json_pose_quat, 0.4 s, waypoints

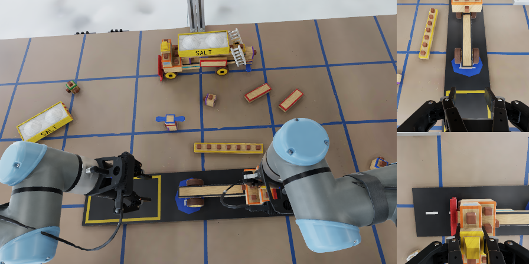R 334 -170 127, 0 0 -100, -1 100 0, 32. L 330 142 142, 1 -48 -88, -100 -1 0, 54. Camera 197 -27 807, 40 4 -92, -3 -100 -6
{"right": {"position": [0.334, -0.170, 0.127], "rotation": [0.000, -0.006, 1.000, 0.001], "gripper": 0.032}, "left": {"position": [0.330, 0.142, 0.142], "rotation": [0.172, 0.688, -0.682, 0.177], "gripper": 0.054}}

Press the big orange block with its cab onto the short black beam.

{"right": {"position": [0.334, -0.170, 0.121], "rotation": [0.000, -0.007, 1.000, 0.000], "gripper": 0.000}, "left": {"position": [0.330, 0.143, 0.142], "rotation": [0.174, 0.692, -0.679, 0.174]}}
